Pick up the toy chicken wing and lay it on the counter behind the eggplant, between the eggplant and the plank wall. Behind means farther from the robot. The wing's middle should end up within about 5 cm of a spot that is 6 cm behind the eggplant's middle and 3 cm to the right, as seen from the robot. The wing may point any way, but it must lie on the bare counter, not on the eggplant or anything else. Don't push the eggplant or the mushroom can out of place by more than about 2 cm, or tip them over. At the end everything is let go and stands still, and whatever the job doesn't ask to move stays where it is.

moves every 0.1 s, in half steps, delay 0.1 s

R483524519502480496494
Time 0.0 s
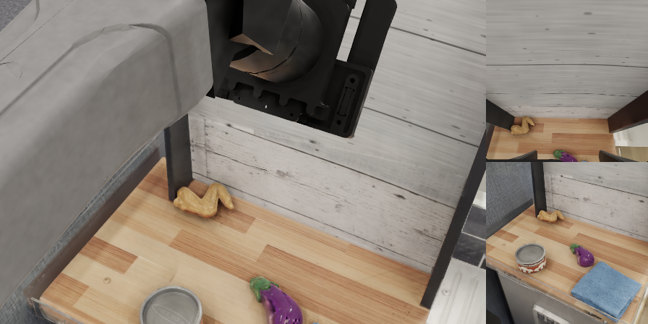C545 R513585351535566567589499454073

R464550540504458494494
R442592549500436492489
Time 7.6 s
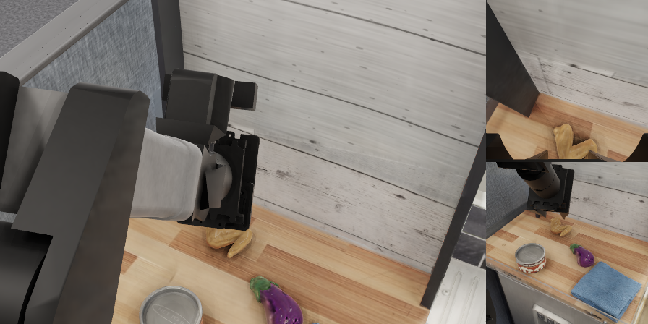C545 R493641369513571569599499483047

R495474520508496502500
R495478516508496502500
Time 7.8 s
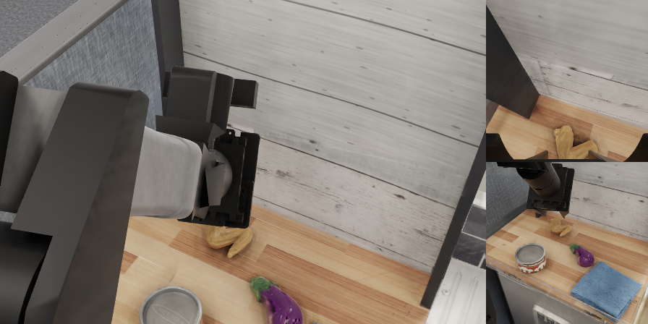C545 R493640370513571570598499483047

R496486510504496502500
R496490504
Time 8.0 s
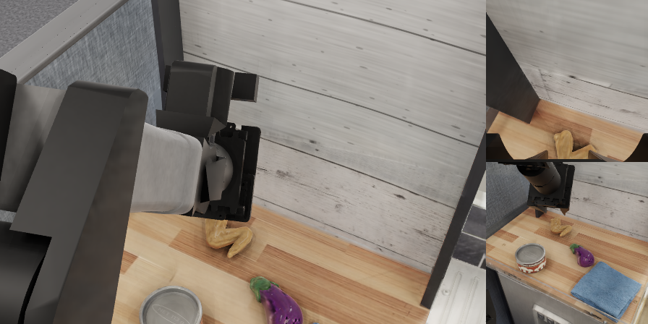C545 R493639371513570570598499483047

R496490504
R498494502
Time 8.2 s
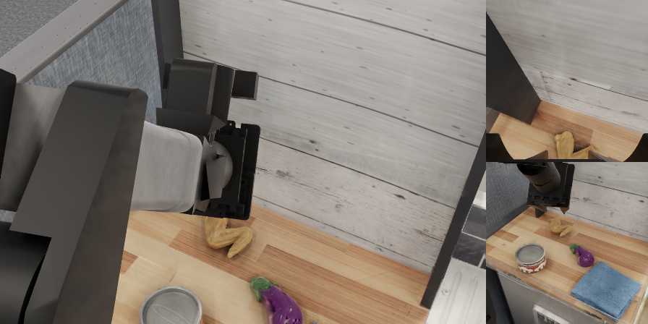C545 R493638372513570571599499483047

R498494500
R500494500
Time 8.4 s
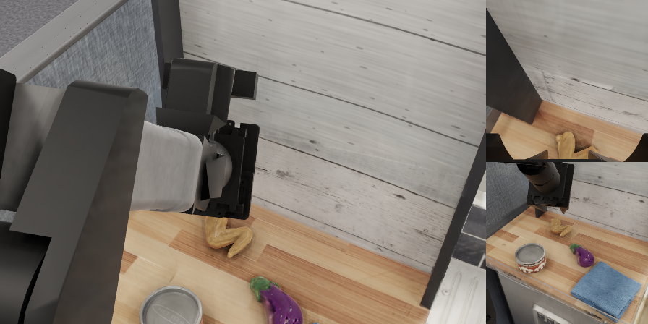C545 R492638372512570571599500484047

R500494500
R502494502
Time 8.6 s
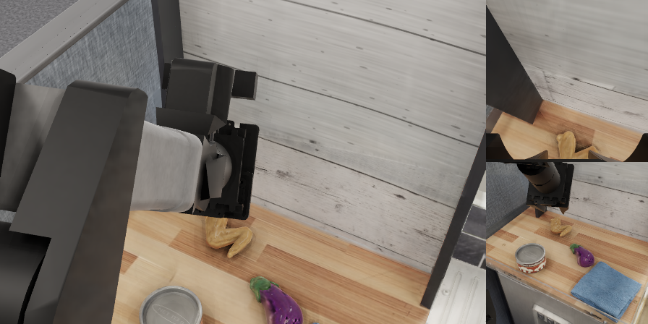C545 R492638372512570571599500484047

R502496502
hold
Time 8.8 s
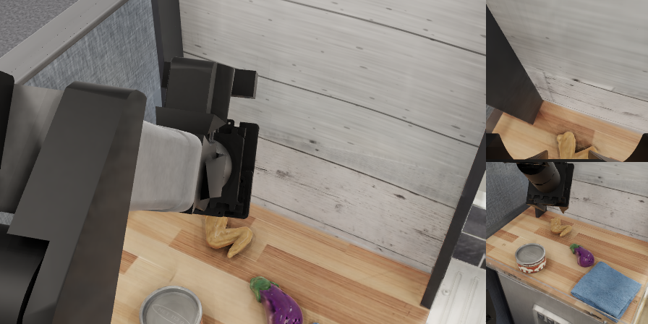C545 R492638372512569571599500484047

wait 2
R502516506500502500496
R503532512
